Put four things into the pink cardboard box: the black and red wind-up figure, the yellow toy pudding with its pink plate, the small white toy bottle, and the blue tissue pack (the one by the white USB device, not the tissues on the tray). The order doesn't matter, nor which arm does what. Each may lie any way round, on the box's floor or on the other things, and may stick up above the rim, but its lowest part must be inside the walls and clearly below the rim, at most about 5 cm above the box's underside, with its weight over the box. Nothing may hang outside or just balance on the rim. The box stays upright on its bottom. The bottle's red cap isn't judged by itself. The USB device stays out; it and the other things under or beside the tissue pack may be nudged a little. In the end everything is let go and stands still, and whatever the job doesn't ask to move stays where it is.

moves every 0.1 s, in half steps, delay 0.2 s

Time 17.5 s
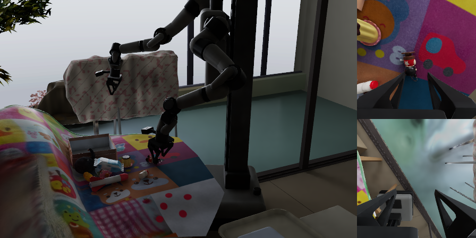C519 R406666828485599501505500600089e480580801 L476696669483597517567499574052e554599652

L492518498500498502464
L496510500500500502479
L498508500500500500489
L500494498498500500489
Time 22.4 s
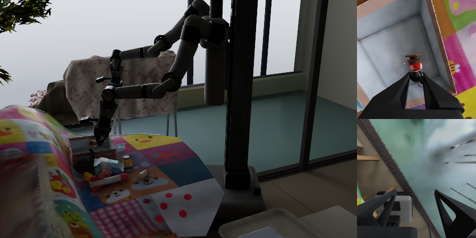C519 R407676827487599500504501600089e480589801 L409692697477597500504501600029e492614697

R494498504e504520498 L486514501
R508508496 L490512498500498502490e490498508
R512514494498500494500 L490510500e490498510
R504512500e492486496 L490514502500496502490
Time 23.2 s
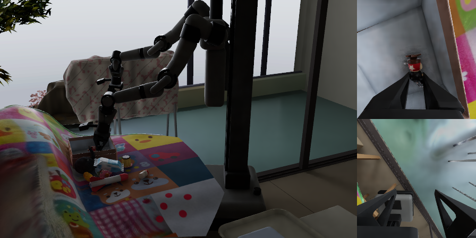C519 R406675828486599501504499600089e480590802 L407698698477597500502501600035e488611700

L494500498
R502504498 L496500498
hold
hold
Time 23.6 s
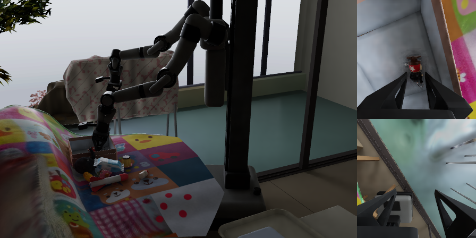C519 R405675828486599501504500600089e480590802 L406697698475597500502501600041e488611700

L496500498
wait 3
L500466500
L502430498
L529424473496494502500
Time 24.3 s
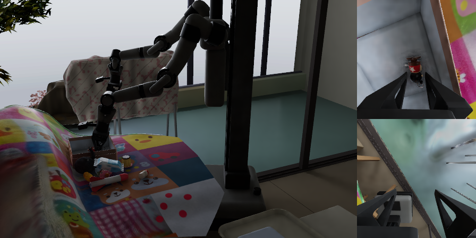C519 R406675828486599501504500600089e480590802 L405695698474597501501499600041e490613700

L548432456496488504500
L568474449496484504511
L576508443496482506511
L574516451498482506506
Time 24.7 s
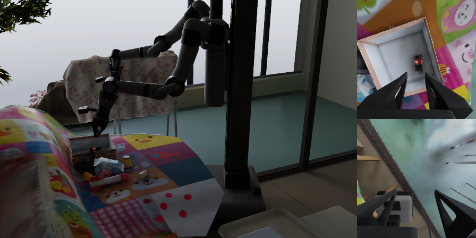C519 R406675828486599501504500600089e480590802 L409677692467594497495501600046e500622697

L570512449498482506508e573548519
L566510451498484508508e569540523
L564510457498484508500
L543514478500490502500
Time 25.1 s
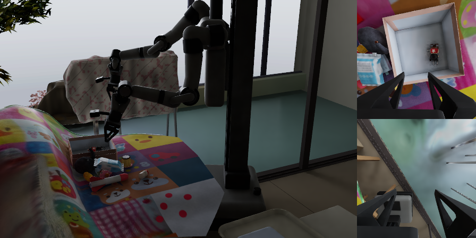C519 R406675828486599501504500600089e480590802 L421678681460591491482502598058e515631698

L541514470500488504508
L546508460498484510508
L550506454496482512500
L543520476500490504500
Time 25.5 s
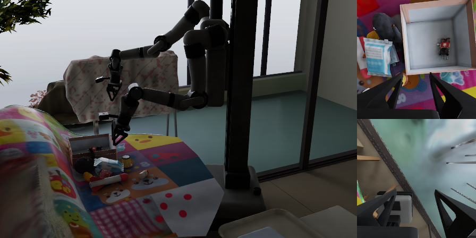C519 R406675828486599501504500600089e480590802 L429678674456588486473502596065e524636701

L529520483500494502500
L523518483e522508507
L521516483
L519514483500498502500
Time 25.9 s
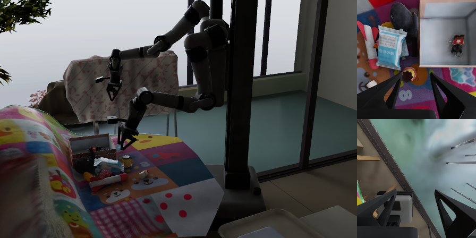C519 R406675828486599501504500600089e480590802 L436682669454587484468501595066e532638703

L520516487
L516512489
L512510490
L512508488
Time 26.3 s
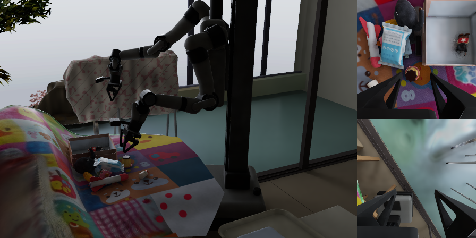C519 R406675828486599501504500600089e480590802 L440684667454587484467500594066e534638703

L512510490500498500500
L510510492
L506506496
L504504498
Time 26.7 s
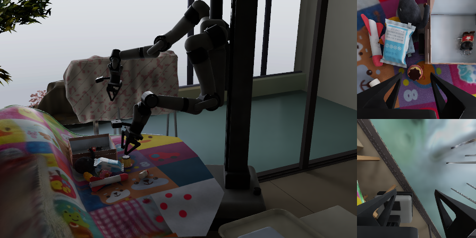C519 R406675828486599501504500600089e480590802 L441685665454587483467501594066e536638703

L502504500
L502504500
L502504500
L502504500
L502504500
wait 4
L500522498
L502544494500500502500
L506560496
L508560498
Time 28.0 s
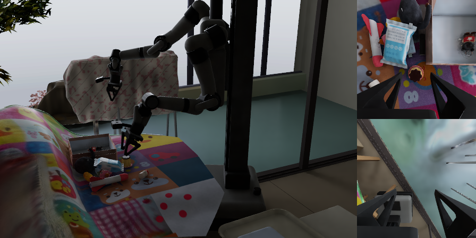C519 R406675828486599501504500600089e480590802 L441688664452586483467500594066e537638703

L504540500500500498460
L500522502500500500460
L498510502500500500475
L502508502500500498488
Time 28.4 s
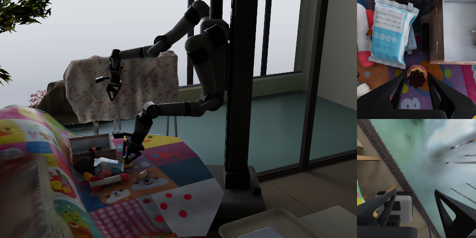C519 R406675828486599501504500600089e480590802 L442696664452586483466499594039e537639703

L502510502500502498488
L502510502500502498488
L502498504
L504486504
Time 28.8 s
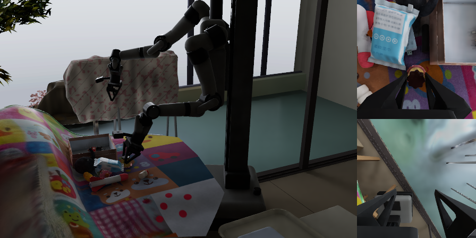C519 R406675828486599501504500600089e480590802 L441696664451586483466499594039e537639703

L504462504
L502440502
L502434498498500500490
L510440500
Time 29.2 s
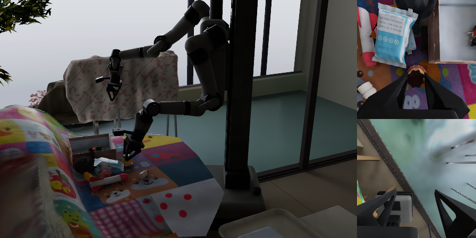C519 R406675828486599501504500600089e480590802 L441689664451586483467500594027e538639702

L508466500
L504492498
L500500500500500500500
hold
